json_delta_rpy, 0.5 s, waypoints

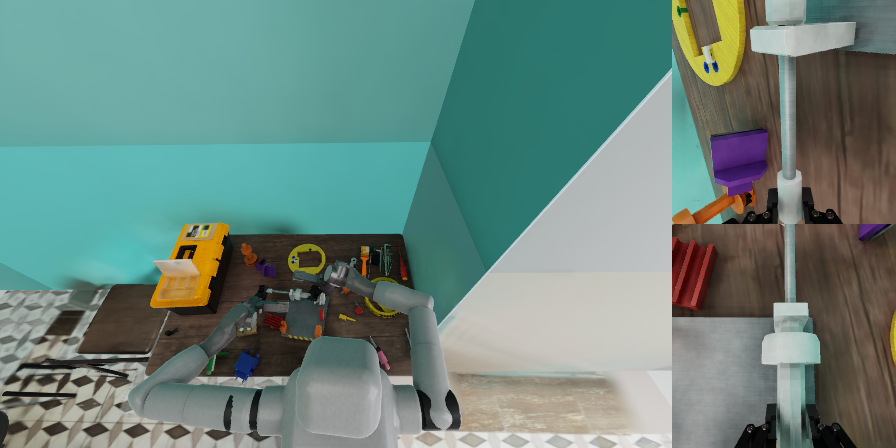R 453 133 69, 7 49 -87, 99 -14 0, 24. L 480 345 65, 72 -5 -70, -69 9 -72, 18. Camera -48 -1 1192, 64 1 -77, 0 -100 -1

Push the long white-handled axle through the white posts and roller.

{"right": {"position": {"x": 0.0, "y": -0.2, "z": -0.1}, "grip": 0.00}, "left": {"position": {"x": -2.3, "y": -16.6, "z": -0.1}, "rotation": {"roll": -0.1, "pitch": 0.0, "yaw": 0.0}, "grip": 0.00}}
